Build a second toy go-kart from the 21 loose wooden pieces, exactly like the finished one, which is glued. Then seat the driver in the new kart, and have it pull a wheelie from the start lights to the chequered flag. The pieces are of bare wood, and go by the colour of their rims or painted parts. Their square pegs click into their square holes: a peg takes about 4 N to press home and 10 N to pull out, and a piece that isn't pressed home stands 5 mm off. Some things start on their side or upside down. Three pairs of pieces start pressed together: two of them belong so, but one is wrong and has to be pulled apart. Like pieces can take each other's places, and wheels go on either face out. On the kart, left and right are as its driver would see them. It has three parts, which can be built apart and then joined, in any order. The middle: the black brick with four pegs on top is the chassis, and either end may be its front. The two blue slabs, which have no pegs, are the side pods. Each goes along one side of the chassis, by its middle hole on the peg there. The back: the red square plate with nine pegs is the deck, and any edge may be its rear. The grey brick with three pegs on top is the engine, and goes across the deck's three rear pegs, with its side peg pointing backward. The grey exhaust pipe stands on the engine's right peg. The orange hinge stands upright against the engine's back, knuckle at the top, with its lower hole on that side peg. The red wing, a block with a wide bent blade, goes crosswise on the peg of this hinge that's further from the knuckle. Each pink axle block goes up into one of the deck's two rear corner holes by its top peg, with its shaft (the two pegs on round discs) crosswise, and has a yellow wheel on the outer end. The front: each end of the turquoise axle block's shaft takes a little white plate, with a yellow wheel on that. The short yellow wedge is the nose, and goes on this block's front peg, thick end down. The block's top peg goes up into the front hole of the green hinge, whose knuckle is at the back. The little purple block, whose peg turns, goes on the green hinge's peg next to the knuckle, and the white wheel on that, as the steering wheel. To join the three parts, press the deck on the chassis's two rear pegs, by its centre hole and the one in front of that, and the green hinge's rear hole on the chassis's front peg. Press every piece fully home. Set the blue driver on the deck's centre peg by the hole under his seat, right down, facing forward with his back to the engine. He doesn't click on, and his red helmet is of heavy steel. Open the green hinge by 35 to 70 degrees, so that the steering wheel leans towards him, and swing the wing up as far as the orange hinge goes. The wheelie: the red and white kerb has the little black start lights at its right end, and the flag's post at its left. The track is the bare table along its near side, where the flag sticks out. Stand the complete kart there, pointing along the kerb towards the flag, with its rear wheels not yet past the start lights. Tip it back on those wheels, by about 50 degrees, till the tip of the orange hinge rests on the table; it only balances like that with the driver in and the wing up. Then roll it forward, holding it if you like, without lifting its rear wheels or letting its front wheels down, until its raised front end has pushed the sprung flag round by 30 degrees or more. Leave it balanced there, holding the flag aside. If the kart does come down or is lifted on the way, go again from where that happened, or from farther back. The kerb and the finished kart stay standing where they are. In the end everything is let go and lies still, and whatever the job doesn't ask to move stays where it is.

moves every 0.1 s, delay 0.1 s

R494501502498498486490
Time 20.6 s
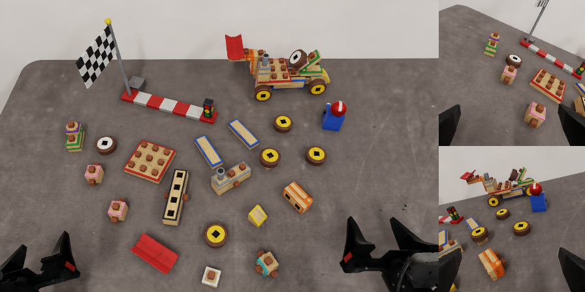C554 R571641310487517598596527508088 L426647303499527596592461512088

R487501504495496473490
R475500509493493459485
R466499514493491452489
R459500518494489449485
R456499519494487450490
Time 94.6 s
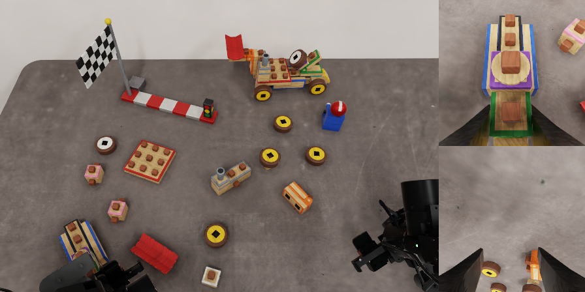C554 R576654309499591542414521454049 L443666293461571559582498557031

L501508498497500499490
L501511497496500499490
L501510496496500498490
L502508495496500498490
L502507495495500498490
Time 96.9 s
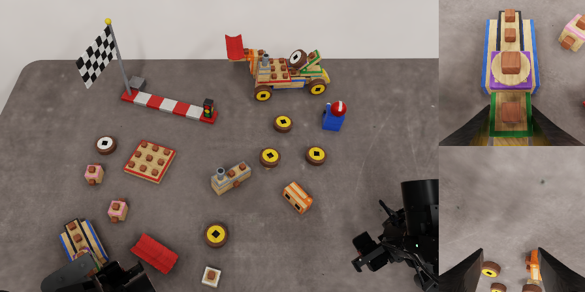C554 R576654309499591542414521454049 L443668293461571558582498557031

L500500500500500500519
L499497502502500501513
L497492506505500503500
L496492507506500503500
L496491507506500503500
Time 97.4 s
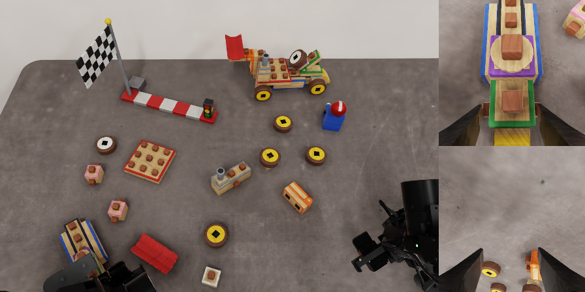C554 R576654309499591542414521454049 L444670291463575554582499557049

L497492506505500503500
L498495504503500502500
L499497503
L503492497
L507487492
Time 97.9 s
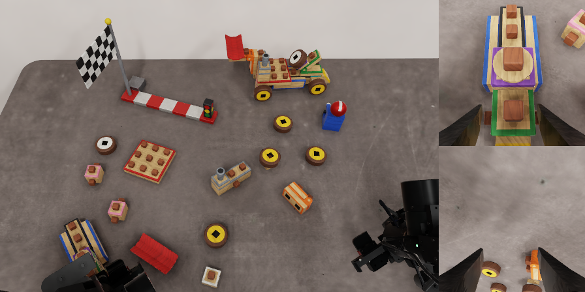C554 R576654309499591542414521454049 L443668292461572557582499557049

L509482486
L508479482
L521476489499484490500
L533474497498469480500
L538481513498458471510
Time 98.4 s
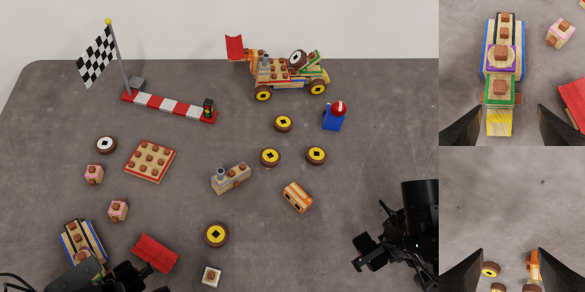C554 R576654309499591542414521454049 L453657289462574555576492564049

L534487525498453469510
L530493538498453470515
L527497544499454471511
L520502549499457473515
L517504551499460473511
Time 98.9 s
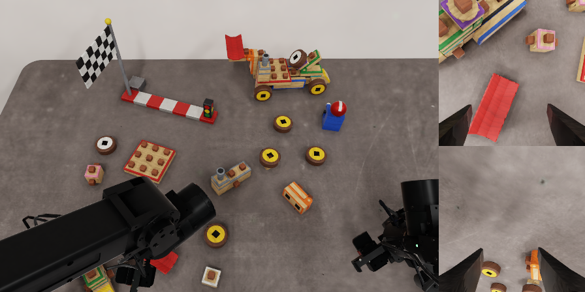C554 R576654309499591542414521454049 L467651308470590531505469595069

L510506554500462475515
L507507555500464476511
L502510555500466478506
L499512556500467478500
L494514555500469479500
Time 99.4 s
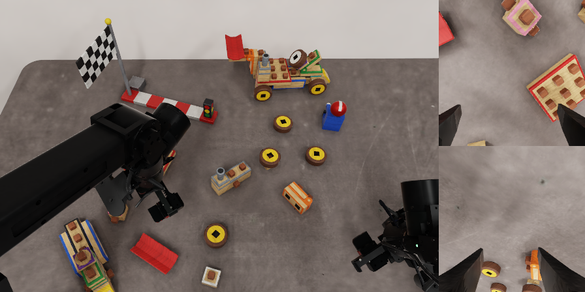C554 R576654309499591542414521454049 L468654336489597523440475576086

L490516554500470479500
L488521551500472480500
L487525549500474481500
L494524531499484487500
L501522515499492492500
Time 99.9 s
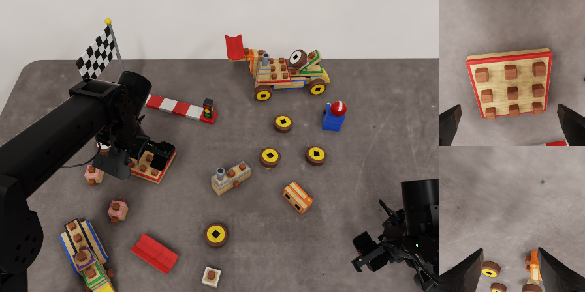C554 R576654309499591542414521454049 L460662360503597525410492542086

L507512503499498495500
L507507500499500496500
L505505498499500497500
L505505498498500497500
L505504498
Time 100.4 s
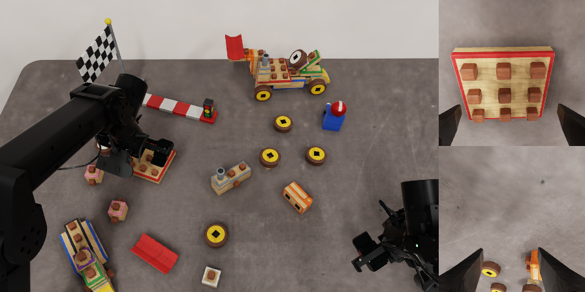C554 R576654309499591542414521454049 L459666364507596526407497536086

L505503498
L503503499
L502502499
hold
hold
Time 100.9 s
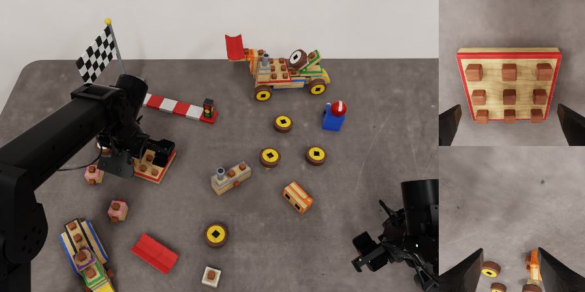C554 R576654309499591542414521454049 L460667363509596525407499536086

hold
L501505501
L501509503
L501507502
L501506502
L501506502
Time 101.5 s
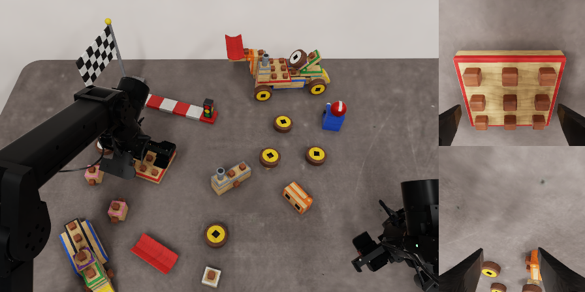C554 R576654309499591542414521454049 L460669364509597524407500536086

L501509502
L501508501
L501507501
L501507501
L501506500
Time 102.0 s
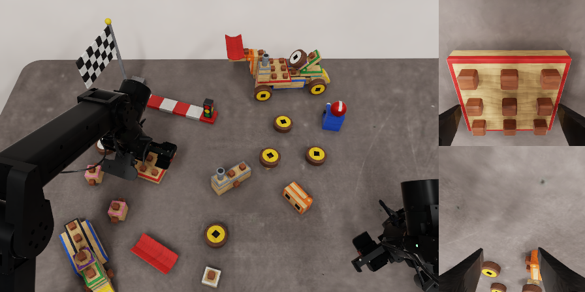C554 R576654309499591542414521454049 L461672365509596525407500536086

L500504499
L500502499
hold
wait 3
L500501500500500501477
L500501500500500501477
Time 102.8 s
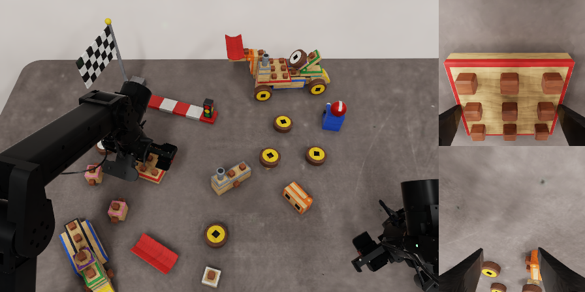C554 R576654309499591542414521454049 L461673365509597525407500536086

L500501500500500501487
L500501500500500501487
L500501500500500501487
hold
hold
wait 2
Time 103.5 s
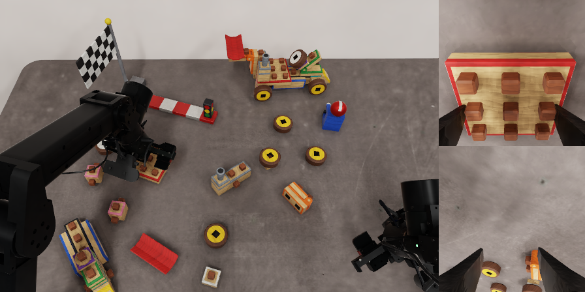C554 R576654309499591542414521454049 L461673365509597525407499536077

hold
L500493500
L499485500
L499471498500505500490
L499459498500510500490
L496451484499527501490
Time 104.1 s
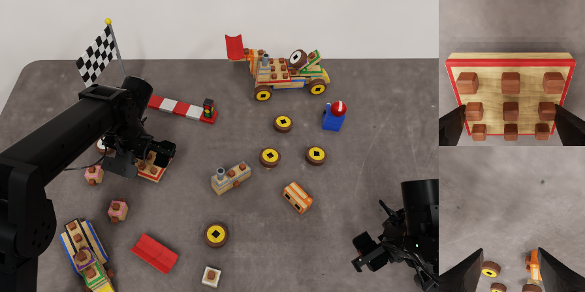C554 R576654309499591542414521454049 L461668364508597523408498539077

L493451470497542502490
L491461459497551502490
L491470455499553501490
L492482454500554499490
L492490457501555497490
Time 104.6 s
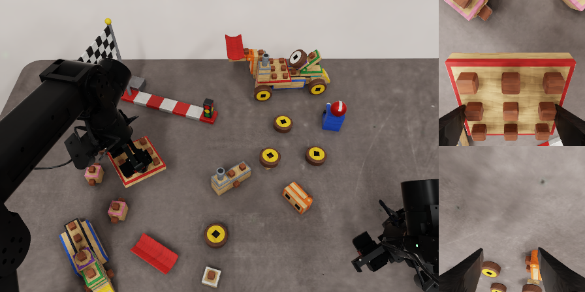C554 R576654309499591542414521454049 L459651349517598510452500588077

L493509467502549496490
L494523475503544495490
L498522489503527495490
L500514499504512496490
L501504504504503498490
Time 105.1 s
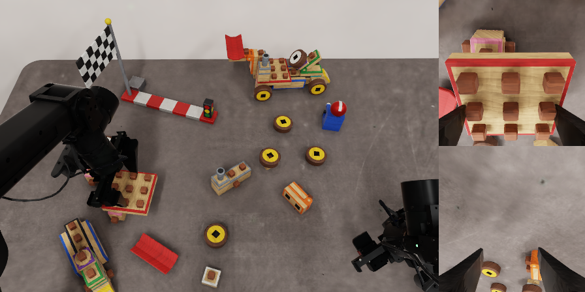C554 R576654309499591542414521454049 L457659335524597495512502599077

L500498503
L500495502
L500495501
L500495501
L500495501
L499496501
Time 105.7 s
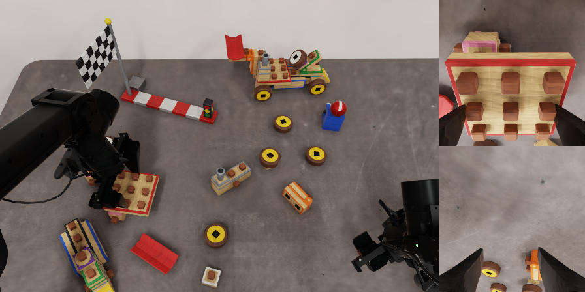C554 R576654309499591542414521454049 L457661336525597496514500599077

L499497501
hold
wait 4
L500503501
L501505501499501500490
L501506501
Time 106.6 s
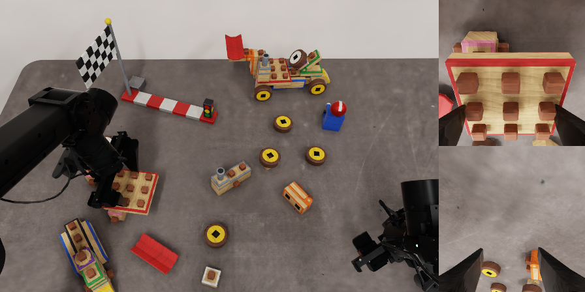C554 R576654309499591542414521454049 L457660336526597497513499599077

L501506501
L501503501
L501502501
L500502501
L501502501
L501502501
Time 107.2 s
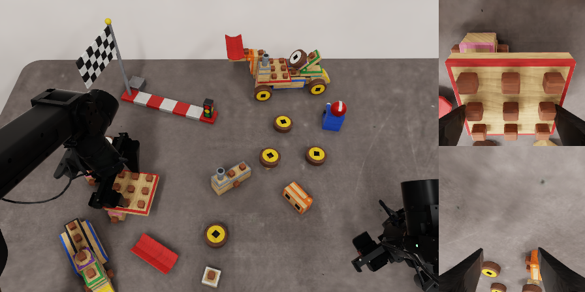C554 R576654309499591542414521454049 L457661336526597496514500599077

hold
hold
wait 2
L500503500
L501506500
L500505500
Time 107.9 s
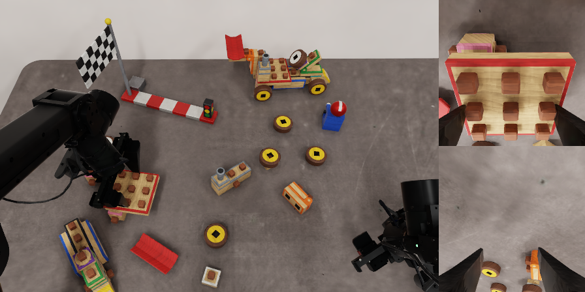C554 R576654309499591542414521454049 L457662337526597497514500599077

L500503499
L500503498
L500503498
L500502499
L500502498
L500502498
L500502499
L500502499
L500502498
L500502499
L500502499
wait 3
L500499498
L500496497
L500497497
L499498498
L499497501
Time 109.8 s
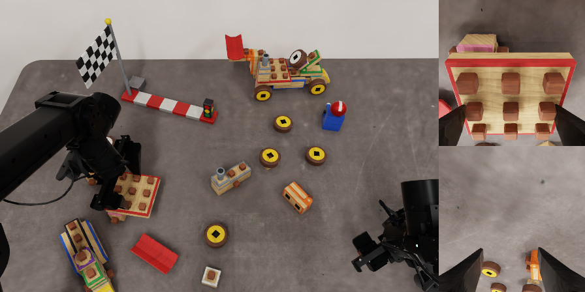C554 R576654309499591542414521454049 L457663336525597495515501599077

L499496502
L499498502
L499499503
L499498503
L500497503
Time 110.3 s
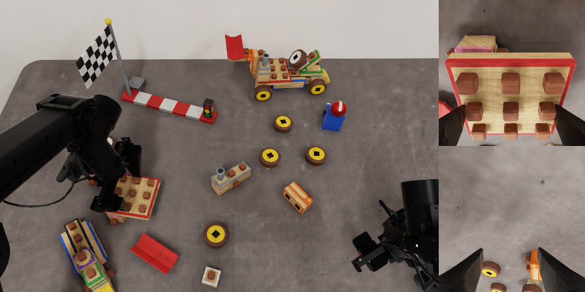C554 R576654309499591542414521454049 L457664335525597495515501599077

L499496503
L499496503
L500496503
L500496503
L499496503
L499497503
L500497502
L500497502
L500498502
L500498501
L500499501
hold
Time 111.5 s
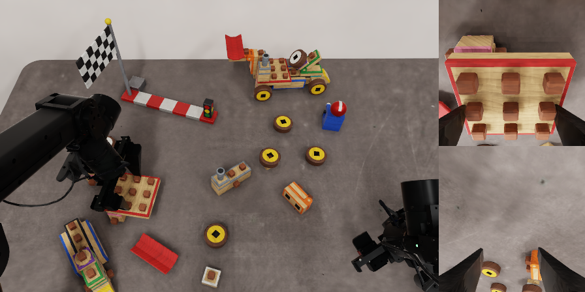C554 R576654309499591542414521454049 L457664336526597496515500599077

hold
L500503499
L500506499
L499506499
L500507498
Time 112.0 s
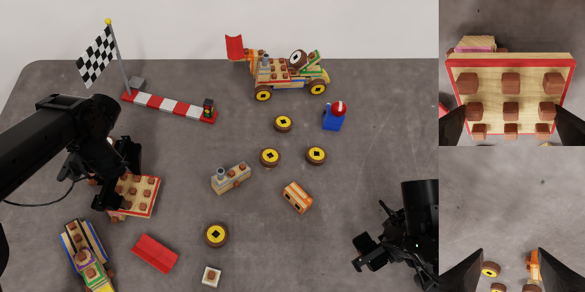C554 R576654309499591542414521454049 L457664336526597497515499599077

L500510497
L500508498
L500507498
L500506497
L500506498
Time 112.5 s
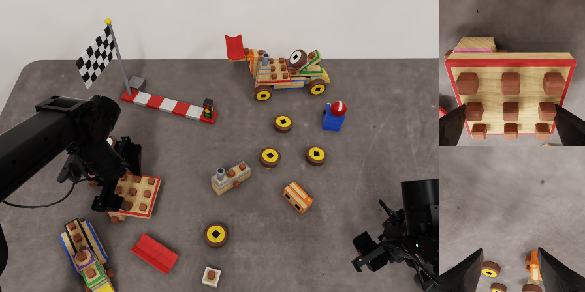C554 R576654309499591542414521454049 L457665336526596497515499599077

L500506498
L500506497
L500505498
L500504498
L500503498
L500503498
L500504498
L500503498
L500503498
L500503498
L500503498
L500503498
L500503498
L500501499
L500500500500500500490
L500492501
L500484500
L495469502500499500490
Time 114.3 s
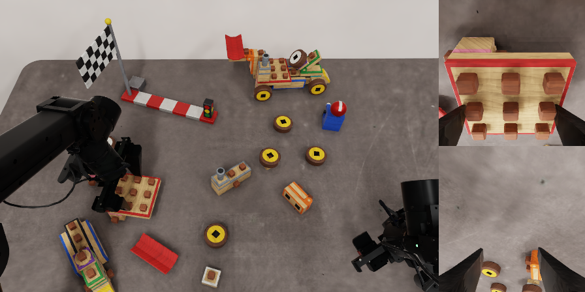C554 R576654309499591542414521454049 L457665336526596497515500599077

L490457506501498500490
L478464511501496499490
L469477512501496499490
L466485514500496500490
L478489509
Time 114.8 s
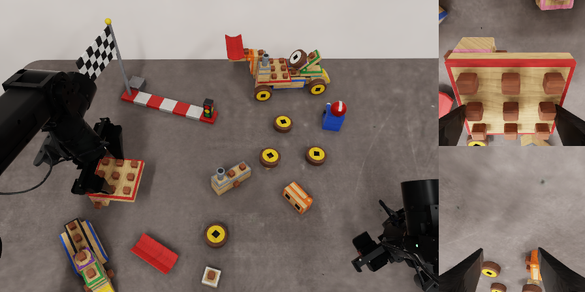C554 R576654309499591542414521454049 L448653341527596498508500600077

L484497507501499500490
L486504506501499499490
L485507509502498499490
L487505508
L491503506502499499490
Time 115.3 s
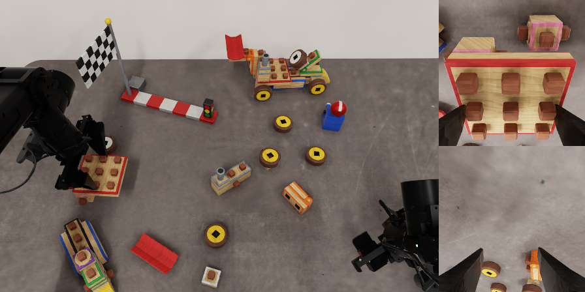C554 R576654309499591542414521454049 L439655344526596499504500600077

L493501505
L496498503
L499499502
L501501501
L500502501
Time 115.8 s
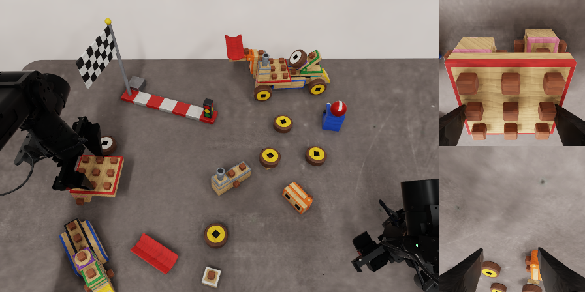C554 R576654309499591542414521454049 L437658345527596499503500600077

L500502502
L500501502
L500499502
L500496502
L500495502
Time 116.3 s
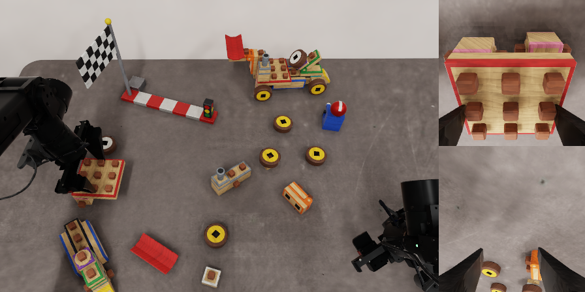C554 R576654309499591542414521454049 L437661345527596499503500600077

L500495501
L500495501
L500495501
L500495501
L500495501
L500496501
L500497501
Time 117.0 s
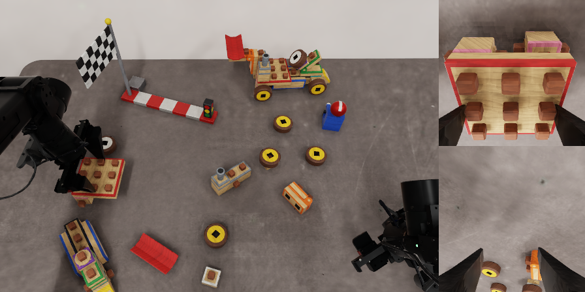C554 R576654309499591542414521454049 L437660345527596500503499600077

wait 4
L501503500499500500490
L501506499
L501506499
L501507499
L501506499
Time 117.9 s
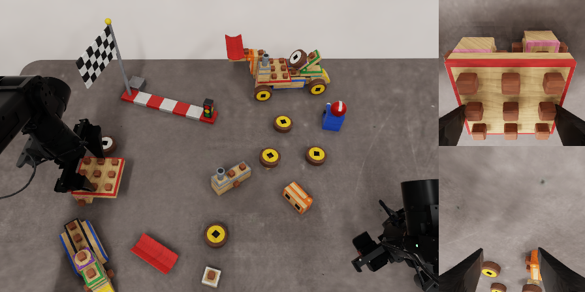C554 R576654309499591542414521454049 L437660345527596500503499600077

L501505499
L501504499
L501504499
L501504499
L500502500
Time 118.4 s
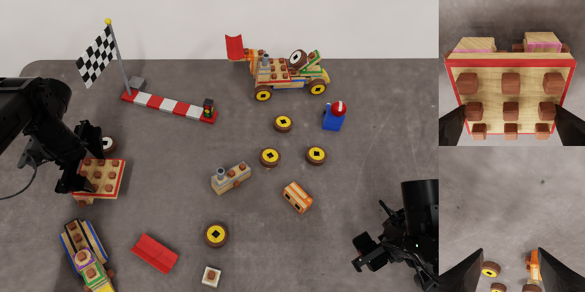C554 R576654309499591542414521454049 L437661345527596500503499600077

hold
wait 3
L500503500
L500506499
L500506499
L500503500
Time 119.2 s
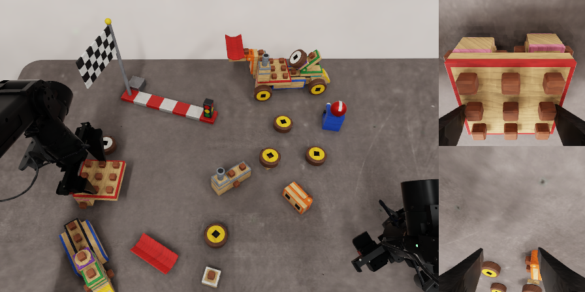C554 R576654309499591542414521454049 L437663345527596499503500600077

hold
hold
hold
L500503499498499501490
L500506499
L500505499
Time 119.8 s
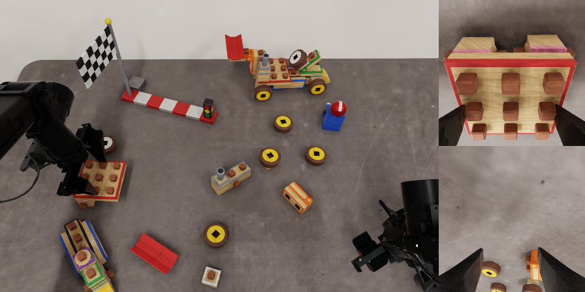C554 R576654309499591542414521454049 L437664345527596499504500600077

L500506499498500501490
L500509499497500501490
L500508498497499501490
L500506498
L499504499
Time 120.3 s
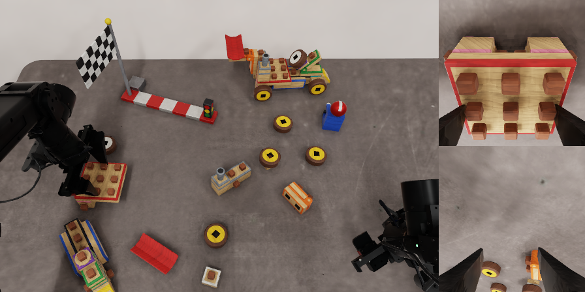C554 R576654309499591542414521454049 L437665345527596498503502600077

L499504499
L499505498
L499504498
L499504499
L499504499
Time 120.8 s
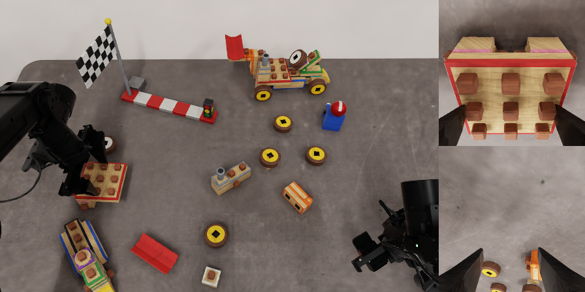C554 R576654309499591542414521454049 L437665345527596497503502600077

L499504499
L499504499
L499504499
L499504498
L499504499
L500502500
L500499500500500500490
L500492500
L500485500
L498470497500506500490
L496457496502511501490
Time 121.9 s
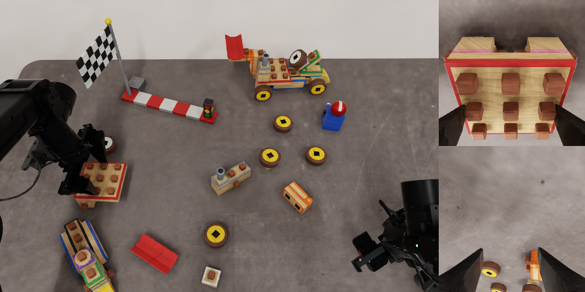C554 R576654309499591542414521454049 L438663345527596496503503600077

L483458480503528502490
L471464465502543503490
L464480454502552502490
L465495451502555500490
L479514458501545498490
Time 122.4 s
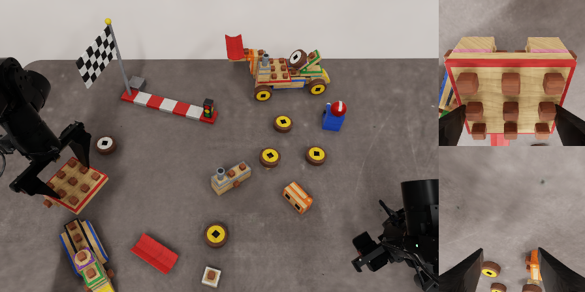C554 R576654309499591542414521454049 L428650332520597484554502584077

L492526468502535497490
L501522484504520498490
L503513494504509499490
L502503501504503500490
L500497501503501500490
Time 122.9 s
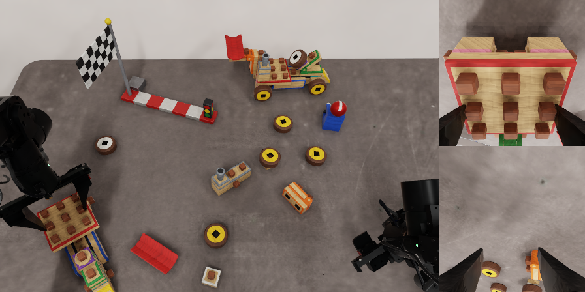C554 R576654309499591542414521454049 L426661319516596476582501558077

L500494502503501500490
L500494501
L500495501
L500494501
L500496501
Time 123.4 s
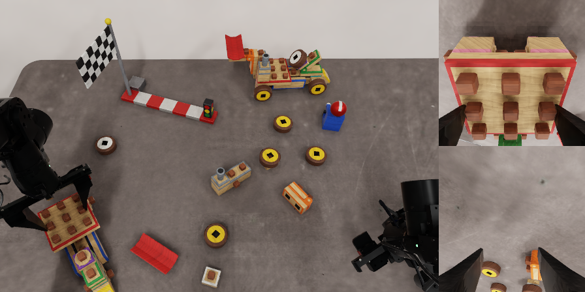C554 R576654309499591542414521454049 L426661319515596477582500557077

L500498500
L500498500
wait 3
L500502499500499499490
L501505497
L501505497499499499490
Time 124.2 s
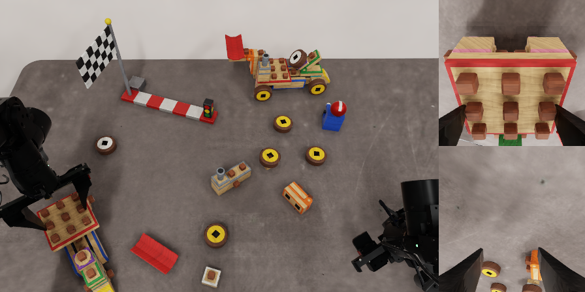C554 R576654309499591542414521454049 L426660319515596478582500557077

L501504499
L501504499
L501504499
L500503500
hold
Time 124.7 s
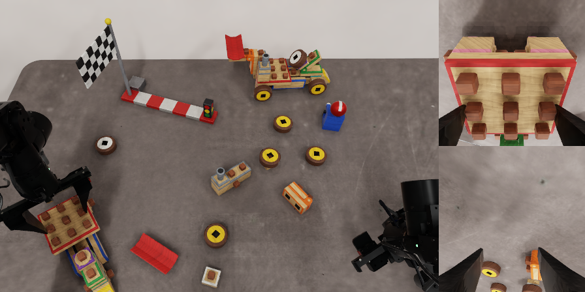C554 R576654309499591542414521454049 L426661318516596478582500557077

hold
hold
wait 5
L501501499
hold
L501503500
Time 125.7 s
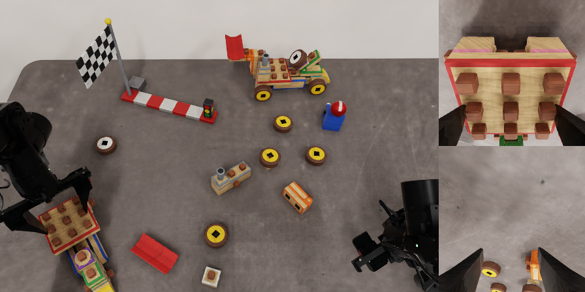C554 R576654309499591542414521454049 L426662318516596477582500558077

L501505500
L501504500
hold
hold
hold
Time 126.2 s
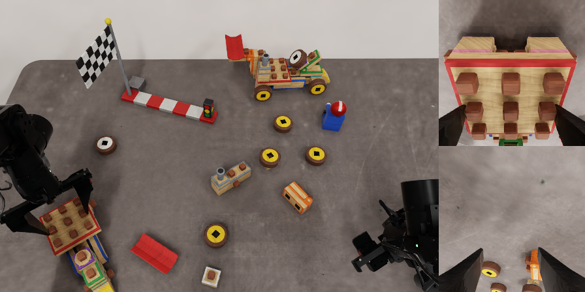C554 R576654309499591542414521454049 L426663318517596478582499558077

L500503501
L499506501
L499507501
L499508502
L499510502501500501490
L499510502
L499508502
